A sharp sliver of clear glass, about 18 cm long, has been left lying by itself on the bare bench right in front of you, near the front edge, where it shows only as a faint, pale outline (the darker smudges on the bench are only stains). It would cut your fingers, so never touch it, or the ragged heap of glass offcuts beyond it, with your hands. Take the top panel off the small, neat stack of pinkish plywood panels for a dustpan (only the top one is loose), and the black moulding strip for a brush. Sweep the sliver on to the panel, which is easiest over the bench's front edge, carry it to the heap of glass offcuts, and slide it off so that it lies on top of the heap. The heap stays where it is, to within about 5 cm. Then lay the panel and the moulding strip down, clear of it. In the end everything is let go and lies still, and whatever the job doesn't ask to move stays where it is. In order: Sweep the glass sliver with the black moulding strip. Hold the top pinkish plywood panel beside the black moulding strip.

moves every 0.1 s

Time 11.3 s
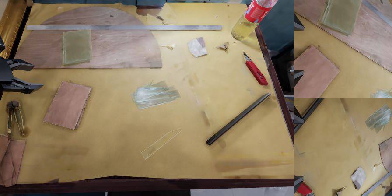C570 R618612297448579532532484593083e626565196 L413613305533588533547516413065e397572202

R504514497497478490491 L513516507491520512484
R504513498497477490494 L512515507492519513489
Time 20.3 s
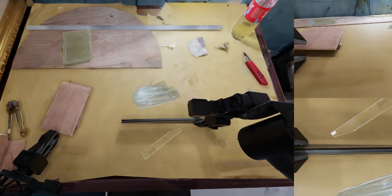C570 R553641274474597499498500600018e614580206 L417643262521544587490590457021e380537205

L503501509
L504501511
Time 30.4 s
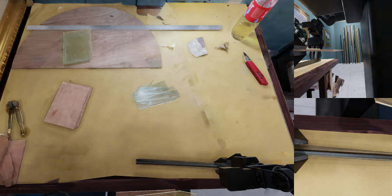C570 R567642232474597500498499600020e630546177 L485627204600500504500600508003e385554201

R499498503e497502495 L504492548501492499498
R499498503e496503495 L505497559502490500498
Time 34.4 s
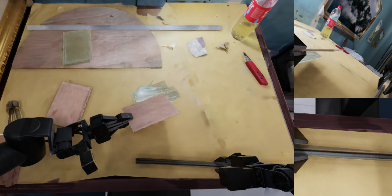C570 R567642233474596501498498600020e628547174 L490628274591514539511583445003e393567214

L500497501494499498498
L500498501495499499498
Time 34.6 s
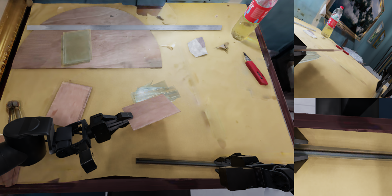C570 R567642233474596501498498600020e628547174 L490627275591514539512581442003e393567214

L500499500496500499498
L502499494
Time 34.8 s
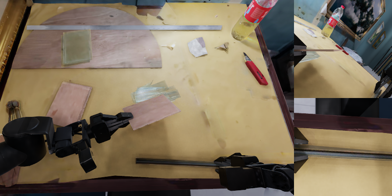C570 R567642233474596501498498600020e628547174 L490627275591514538513579441003e393567214

L503500489
L505501485
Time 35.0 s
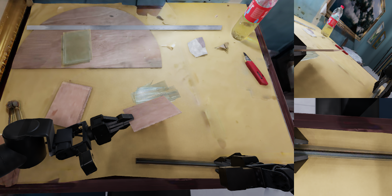C570 R567642233474596501498498600020e628547174 L491627273591514538513579441003e392566213

L506501484
L508499480
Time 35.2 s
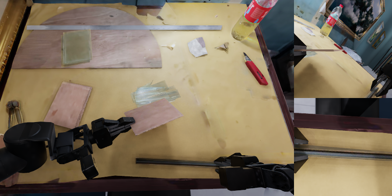C570 R567642233474596501498498600020e628547174 L493627270591514539513579441003e392566212

L509498475
L510498472
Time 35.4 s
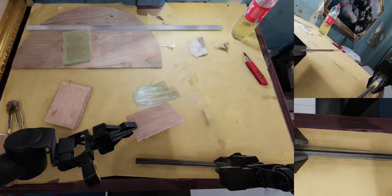C570 R567642233474596501498498600020e628547174 L494626265591514539513580441003e391565210

L510498472
L508498479
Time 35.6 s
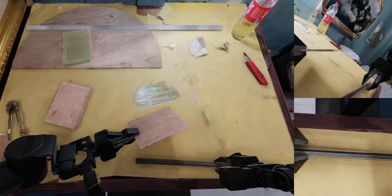C570 R567642233474596501498498600020e628547174 L496626261591514539513580441003e391565209

L505498486
L502499493
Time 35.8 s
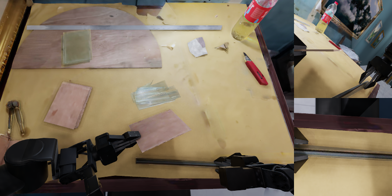C570 R567642233474596501498498600020e628547174 L497625258591514538513579440003e391564208

L501500496e501501494
Le501502495
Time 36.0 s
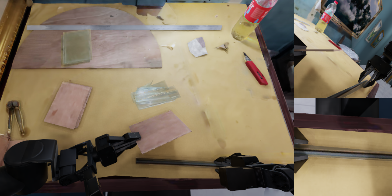C570 R567642233474596501498498600020e628547174 L497626258591514538513579440003e391564207

hold
hold
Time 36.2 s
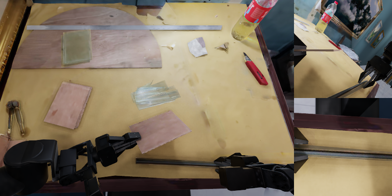C570 R567642233474596501498498600020e628547174 L497625258591514538513579440003e391565207

hold
R500500499 L502501499503501502498
R500500498 L505501499505503504498
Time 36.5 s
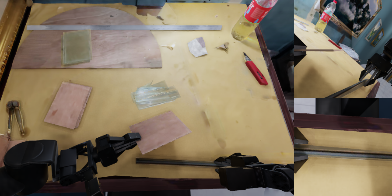C570 R567642233474596501498498600020e628547174 L498626257591515537510581442003e391565207

R500501496499498500490 L511499498510506507498
R501502494499497500490 L515499498515509509498
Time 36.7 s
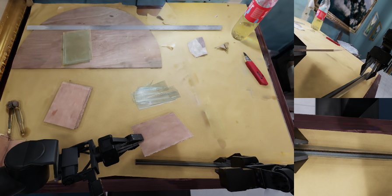C570 R567641233473596501497498600020e628547174 L500627256592518534502586449003e391565207

R501502492499497499490 L517498498517510510498
R502503491499497499490 L517498499518510512498
